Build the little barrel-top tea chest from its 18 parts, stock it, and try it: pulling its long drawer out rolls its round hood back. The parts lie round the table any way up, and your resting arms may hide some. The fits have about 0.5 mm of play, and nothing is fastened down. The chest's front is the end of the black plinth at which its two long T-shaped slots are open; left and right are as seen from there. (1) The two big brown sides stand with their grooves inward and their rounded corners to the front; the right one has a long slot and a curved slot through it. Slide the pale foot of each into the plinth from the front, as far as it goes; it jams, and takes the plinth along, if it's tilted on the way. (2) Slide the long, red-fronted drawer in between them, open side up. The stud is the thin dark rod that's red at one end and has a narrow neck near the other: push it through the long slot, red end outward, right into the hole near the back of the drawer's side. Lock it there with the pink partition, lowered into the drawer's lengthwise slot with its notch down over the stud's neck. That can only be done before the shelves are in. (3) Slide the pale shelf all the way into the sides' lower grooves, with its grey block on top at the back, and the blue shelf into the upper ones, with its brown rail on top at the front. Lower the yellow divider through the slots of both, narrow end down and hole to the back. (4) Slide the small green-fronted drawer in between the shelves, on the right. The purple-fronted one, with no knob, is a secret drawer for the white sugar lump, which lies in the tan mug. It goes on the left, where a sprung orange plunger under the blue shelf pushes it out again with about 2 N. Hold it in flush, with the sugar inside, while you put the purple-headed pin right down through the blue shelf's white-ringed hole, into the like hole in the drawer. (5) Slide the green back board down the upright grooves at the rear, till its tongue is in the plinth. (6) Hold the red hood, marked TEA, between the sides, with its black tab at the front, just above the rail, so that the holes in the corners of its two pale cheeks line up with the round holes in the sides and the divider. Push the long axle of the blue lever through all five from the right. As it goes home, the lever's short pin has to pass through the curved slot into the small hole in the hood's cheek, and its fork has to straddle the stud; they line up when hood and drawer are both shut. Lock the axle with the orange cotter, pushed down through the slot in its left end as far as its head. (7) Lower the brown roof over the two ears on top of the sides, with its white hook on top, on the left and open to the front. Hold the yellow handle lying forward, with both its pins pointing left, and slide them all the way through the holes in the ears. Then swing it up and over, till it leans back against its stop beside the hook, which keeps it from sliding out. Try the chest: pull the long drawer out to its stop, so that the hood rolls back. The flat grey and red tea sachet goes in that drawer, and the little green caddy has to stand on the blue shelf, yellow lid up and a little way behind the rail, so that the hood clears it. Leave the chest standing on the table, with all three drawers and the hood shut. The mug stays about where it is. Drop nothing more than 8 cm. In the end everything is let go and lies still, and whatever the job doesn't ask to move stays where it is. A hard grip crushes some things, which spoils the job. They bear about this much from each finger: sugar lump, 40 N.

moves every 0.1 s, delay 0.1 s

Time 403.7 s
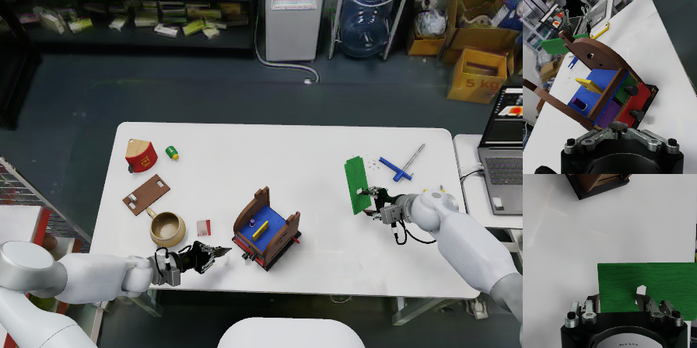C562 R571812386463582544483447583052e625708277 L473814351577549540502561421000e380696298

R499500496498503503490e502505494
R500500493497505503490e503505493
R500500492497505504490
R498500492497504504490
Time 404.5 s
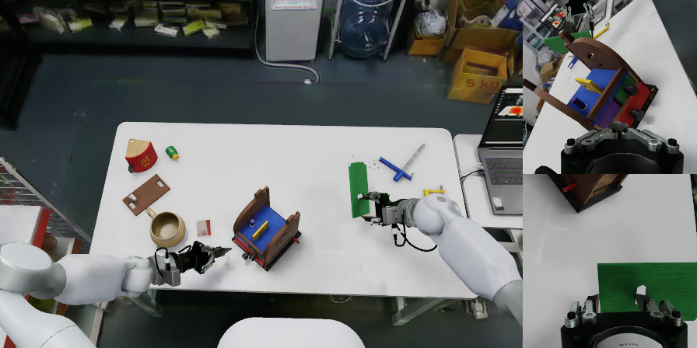C562 R570812383461582542493452587052e627709274 L473814351577549540502561421000e380697297

hold
R498500493497504504490
R496500487494509508490
R495501484492510509490
R494500483492509509490
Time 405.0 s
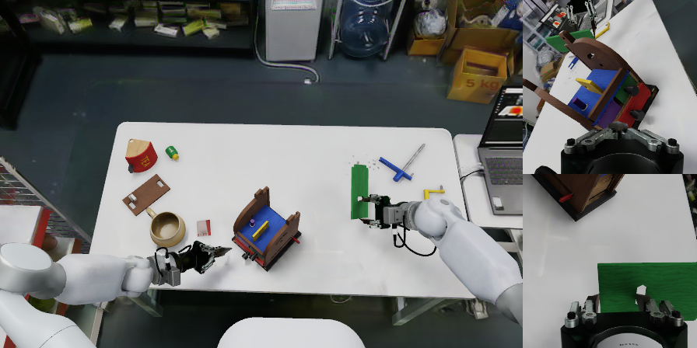C562 R568812379457581541507458590052e628709271 L473814351577549540502561421000e380697297

R493499484492508508490
R493500484492509508490
R492499485493509509490
R492499485492508509490
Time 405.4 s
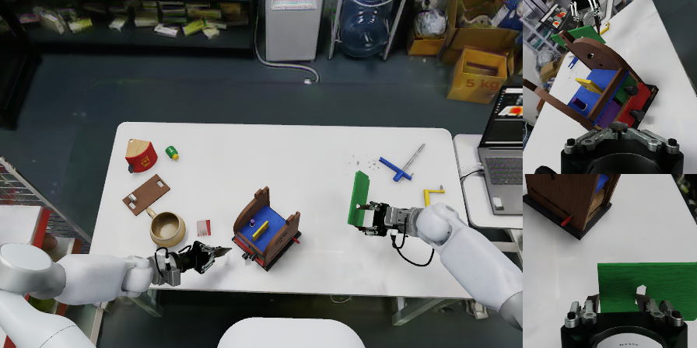C562 R564811372452579538524470592052e629710268 L473814351577549540502561421000e379697297

R492498486492508509490
R491497486492508510490
R491498485492508510490
R491497486492508509490
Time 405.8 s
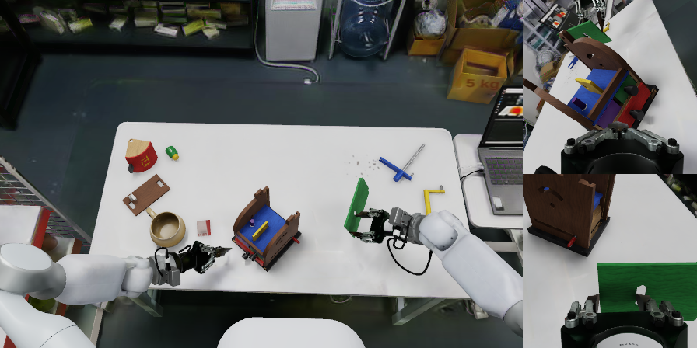C562 R560810367445575535539486591052e630710265 L473814351577549540502561421000e379697297

R490496487492508509490
R490495488493508510490
R490495488493508510490
R490496488492508510490
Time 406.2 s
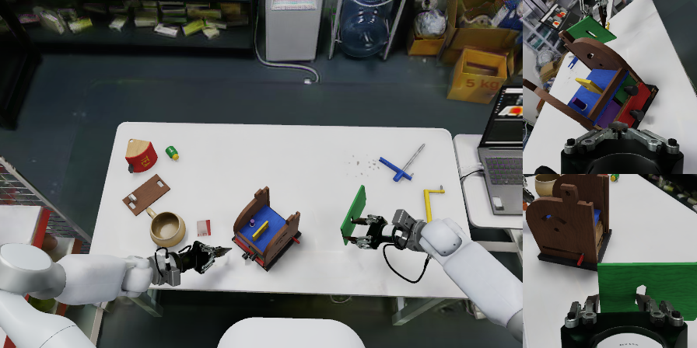C562 R556808362438570534551503586052e631710262 L473814351577549540502561421000e379697297

R490494489492507510490
R490494490492507510490
R490493491493507510490e502505490
R490493491493507510490e502506490
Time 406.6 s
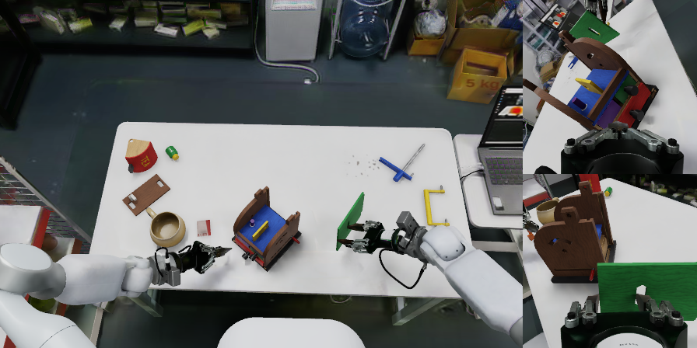C562 R551805358432565534557518580052e632711259 L473814351577549540502561421000e379697297

R490491491492507511490
R490491492492507511490
R493492494494506510490 L507487498497497500524
R495493495495505508490 L515475495494494501524
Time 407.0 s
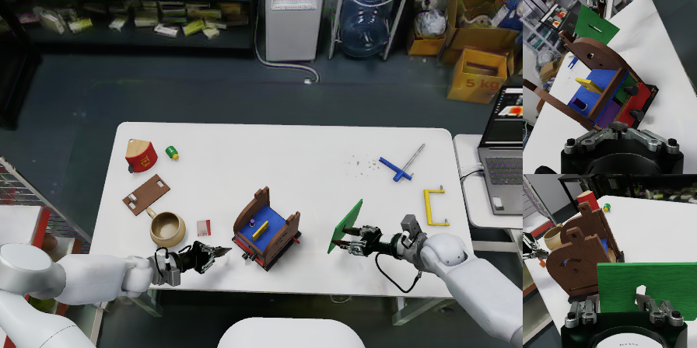C562 R547801356425557535561536571052e632712256 L473814351577550540502560420002e379696297

R495493496496505507490 L521465493493494500519
R496496497498502504490 L514477494496497499505
R497496497497502504490 L514478495496497499500
R496493499496504507490 L516475495494493500500
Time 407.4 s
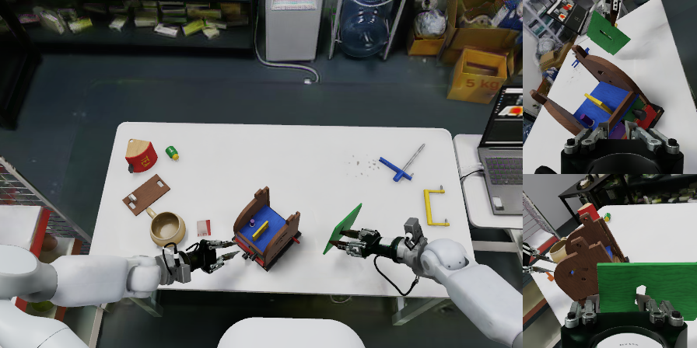C562 R545798354422551537561546565052e633712255 L479804348572555542509552415024e377688294

R496492498496505508490 L523466494494493499500
R496493497496504508490 L526466494493494499500
R496492497496504508490 L527467496493494500500
R496492498495505507490 L529467496493494500500
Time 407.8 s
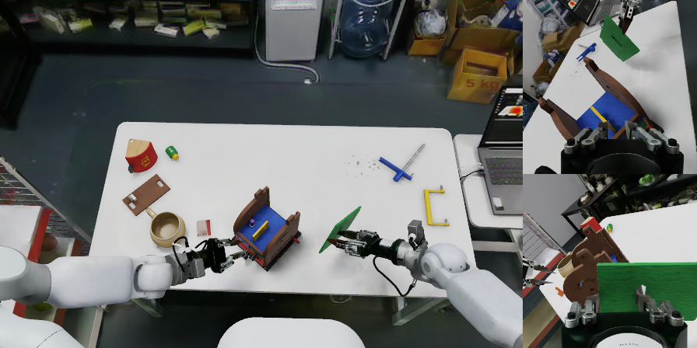C562 R543795354419543539559557558052e633712253 L487793346567561543519542411024e378682293

R497491499495504507490 L531470496493493500500
R497490499496504508490 L533473498494493500500
R498491500496505508490 L535474498494494499500
R498492499496505508490 L535477500493494499500
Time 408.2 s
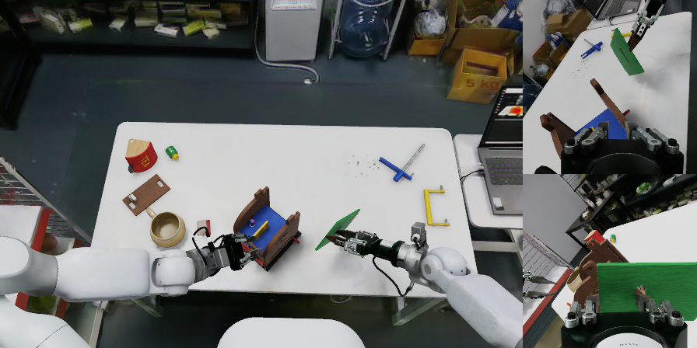C562 R542791354417537543555567549052e633712252 L498783345561566544530532410024e383678298

R498490500497504508490 L536479503493493500500
R499491500497504508490 L537480504494493500500
R500490501496504508490 L539484504494494500500
R500490500496504508490 L538488505493493500500
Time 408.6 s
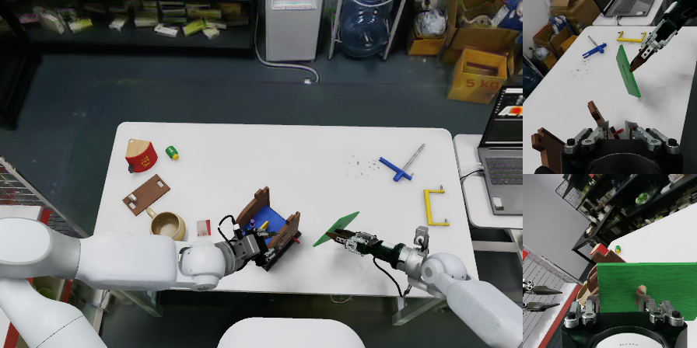C562 R541786354416529546549576542052e633712251 L512777345555572542540521411024e393675306

R500491501497504508490 L535489507494494500500
R500495500498503505490 L523492505497497500500
R500496500498502503490 L518494506498497500500
R501495501499502504490 L517497504496496500500
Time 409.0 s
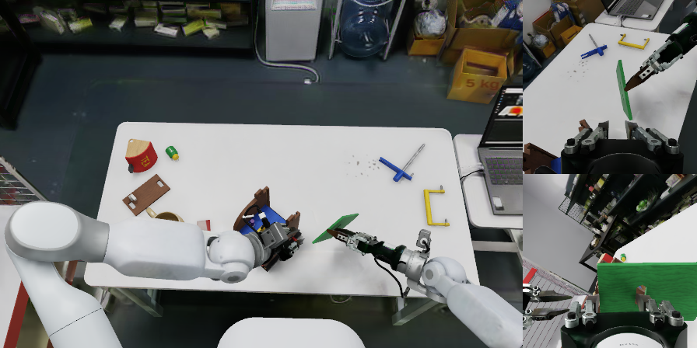C562 R541783355416523549544581537052e634712250 L522774347552575540546515413024e404674313

R501495501499502504490 L518496504497497500500
R501497500498502503490 L514497505498497500500
R501497500 L512498504498498500500
R501498500499501502490 L509498503499498500500
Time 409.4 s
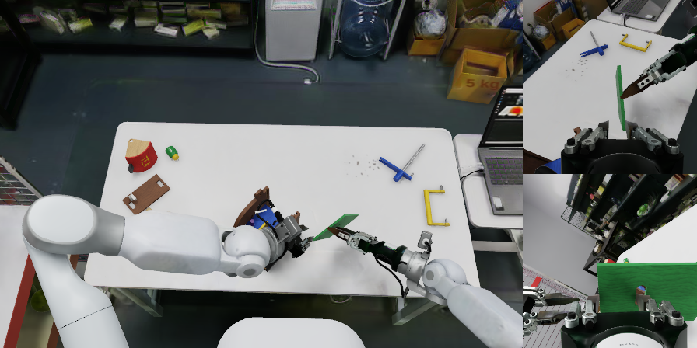C562 R541782355416520551542584535052e634712250 L528773347550577539550512414024e409674315

R501498501 L508498503499498500500e513493504
R500498500500501502490 L508499501e513492503
R501498501 L506498504499499501500
R500498500499501502490 L505499503499498501500
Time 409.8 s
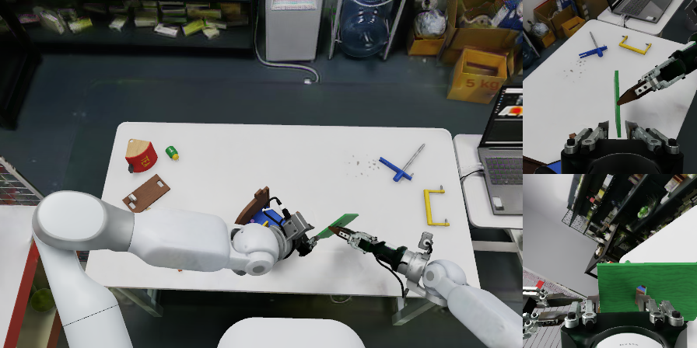C562 R541781355417519552540585534052e634712250 L531773348549578539551510415024e413672317

L505497503
L503498502
L500499502
hold
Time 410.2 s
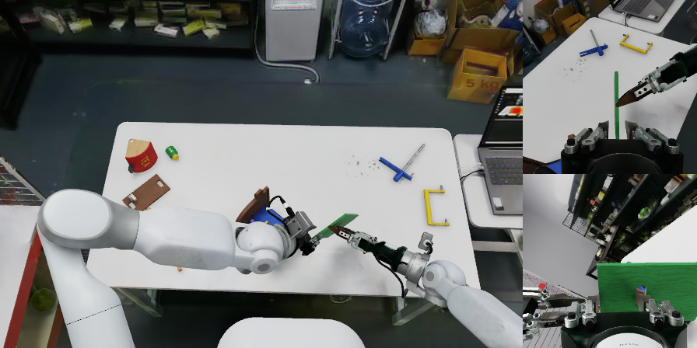C562 R541780356417518552539586533052e634712250 L532773348548578539552509415024e416672317

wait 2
L504506504
L509513507
L506512504
L504511503
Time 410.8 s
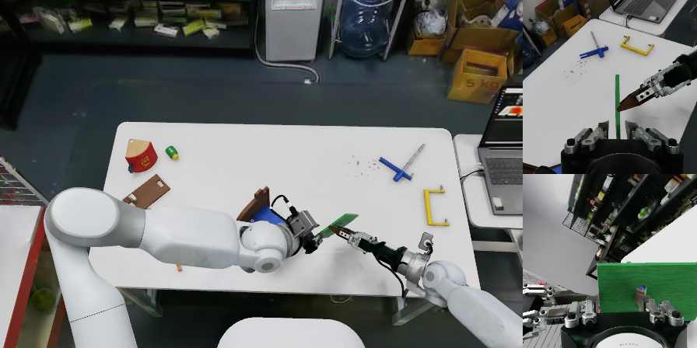C562 R541780355417518552539586533052e634712250 L535775350549578539552510415024e418673319

L505511505499500500500
L506513504
L503509503
L503508501
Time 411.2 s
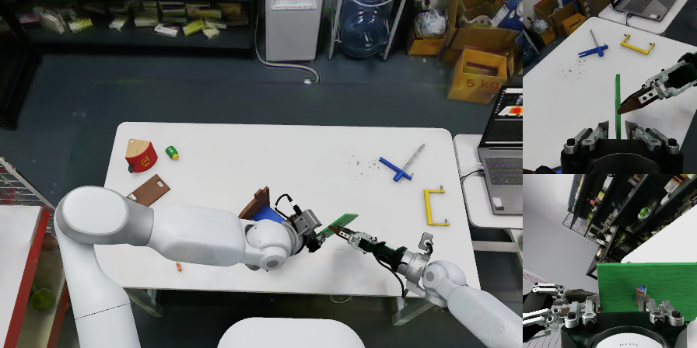C562 R541780355417518552539586533052e634712250 L537778352549578539552509415024e421676320

L503508502
L502507501
L502507501
L503507501e501511503
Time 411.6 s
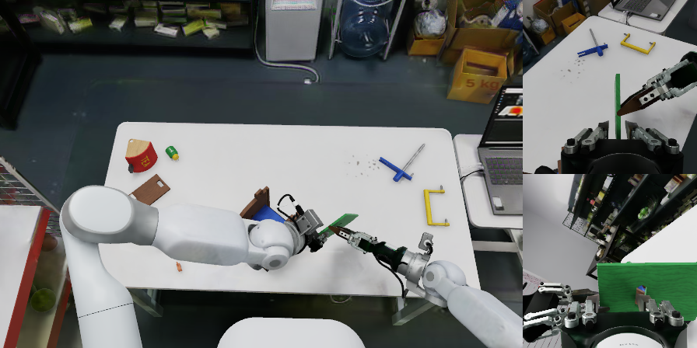C562 R541780355417518552539586533052e634712250 L538780352549578539552509415024e422677321

L503507501e500512503
L502504501
hold
L500501500499499500476
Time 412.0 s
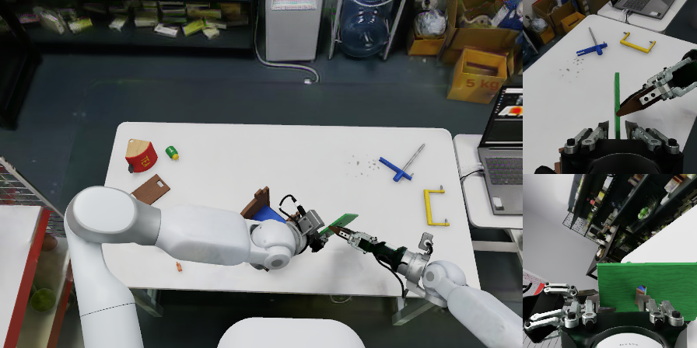C562 R541780355417518552539586533052e634712250 L539782353549578539552509415024e422680322

L500500499499499500476
L500500499500500500487
hold
L500501500500500500496
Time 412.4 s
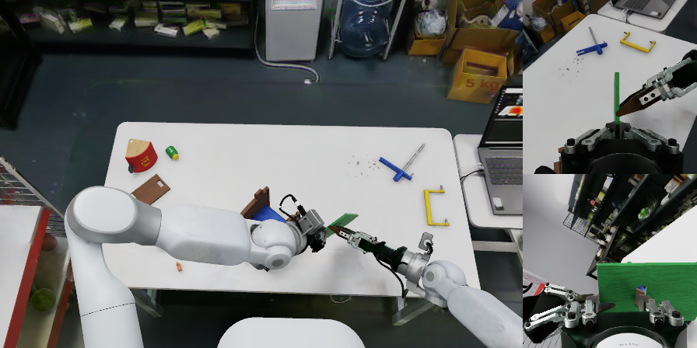C562 R541780355417518552539586533052e634712250 L539782353548579538553509415006e423680322

L500501500500500500495
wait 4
R500501500500500500514
R501501500500500500511
R501501500500500500509
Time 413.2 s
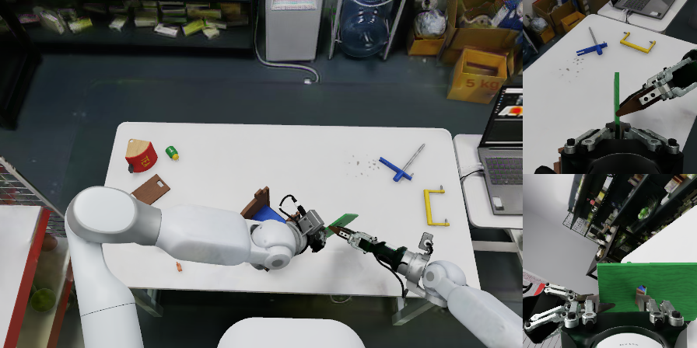C562 R541780355417517552539586533061e634712249 L539782353548579538553509415006e423680322

hold
R508499495
R515498491
R517499490
